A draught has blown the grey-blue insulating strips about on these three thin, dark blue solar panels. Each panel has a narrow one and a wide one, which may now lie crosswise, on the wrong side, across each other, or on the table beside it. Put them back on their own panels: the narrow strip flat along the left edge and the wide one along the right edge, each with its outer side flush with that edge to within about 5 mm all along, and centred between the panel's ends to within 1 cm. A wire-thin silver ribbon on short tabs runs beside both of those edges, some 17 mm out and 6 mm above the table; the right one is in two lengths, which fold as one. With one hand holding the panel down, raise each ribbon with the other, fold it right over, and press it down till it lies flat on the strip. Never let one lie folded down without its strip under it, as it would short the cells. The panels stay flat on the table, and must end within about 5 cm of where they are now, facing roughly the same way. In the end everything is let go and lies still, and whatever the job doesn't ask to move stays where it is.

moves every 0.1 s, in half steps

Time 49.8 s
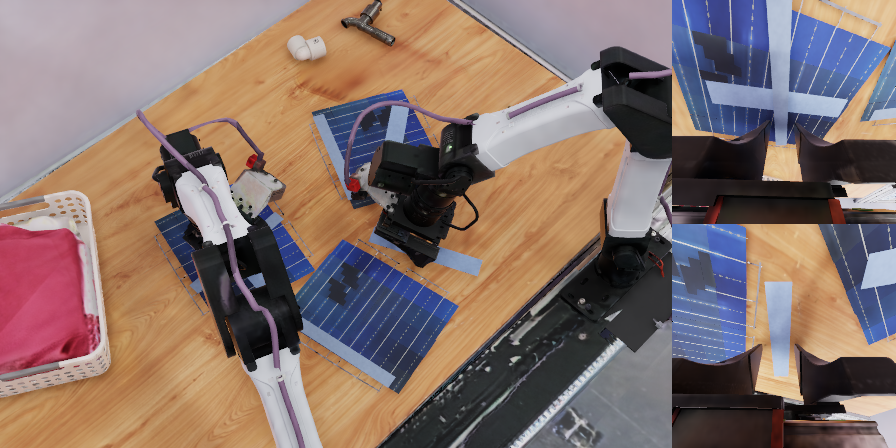C558 R525796422477597512536497593052 L443791419525595518574494433038

R517530499500502494500 L497528503
R517524499500502494500 L497528503
R517524499500502494500 L497526503
R517524499500502494467 L497526503
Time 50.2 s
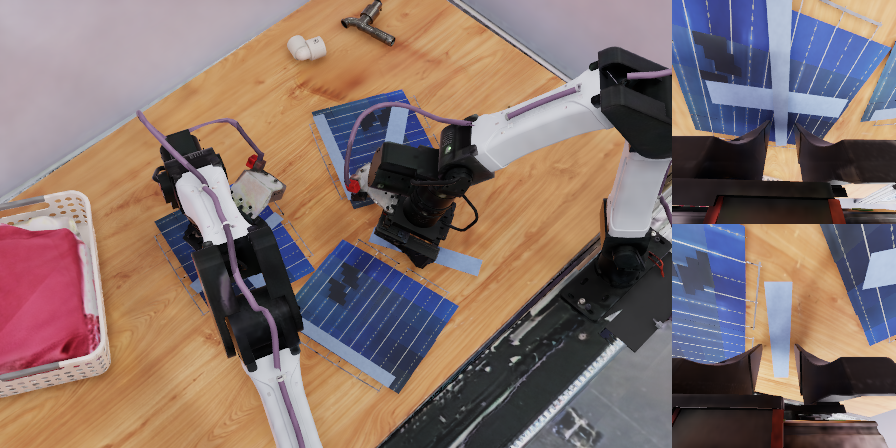C558 R525796422477597513536496593048 L443791419525595519574494433038

R517524499500502494467 L497526503
R515522495497502494476 L497528503
R520520493497502492491 L497528503
R520518493497502492491 L497526503500500500471
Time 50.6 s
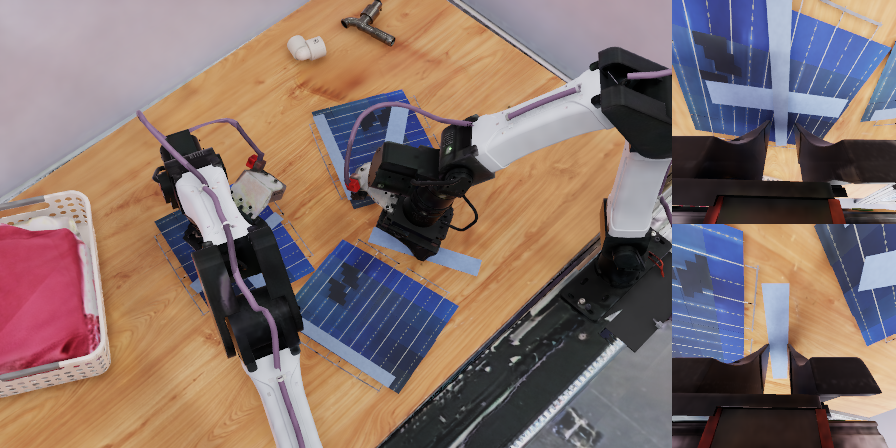C558 R524796423476596514536496593029 L443791419524595519574495433034

R520518493497502492491 L497526503500500500472
R515498495499502499490 L501524499497500497480
R513478495499502504490 L501524499497500500492
R510460495499502510490 L501522499497500500492
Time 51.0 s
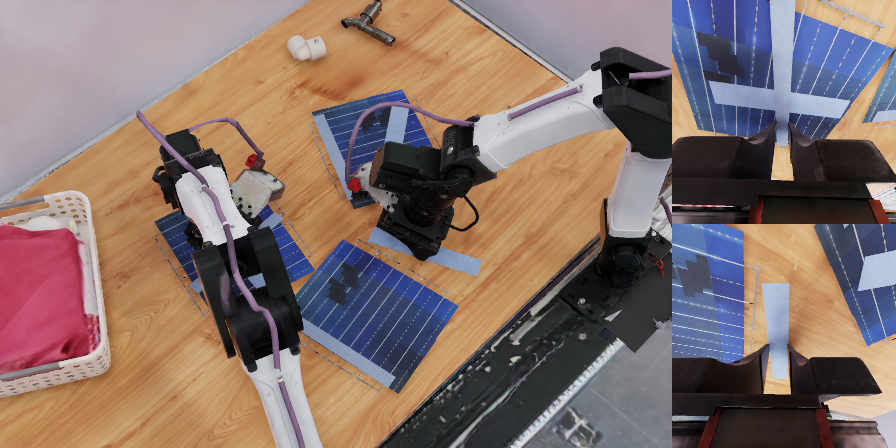C558 R525796422476596514536496593029 L443791420524595520574495433019

R507442495499502516490 L500520500497500500492
R500438494498504514490 L497494500501500501490
R497444492499506510490 L497468503507500504490
R495460487497508503490 L496448504512500505490
